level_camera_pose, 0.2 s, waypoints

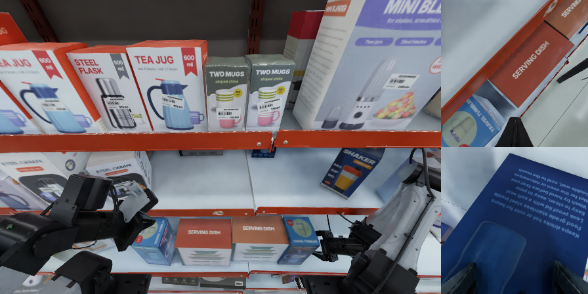R 371 761 267, -63 70 32, 2 43 -90, 56. L -200 451 215, 48 77 43, 68 -2 -73, 0. Camera 883, 0 64 77, 100 1 0
R593690317437570532502543410056 L450613304548577543568498427000

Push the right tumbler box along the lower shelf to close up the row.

R577685312425557533493544410056 L450613304548577543568499426000
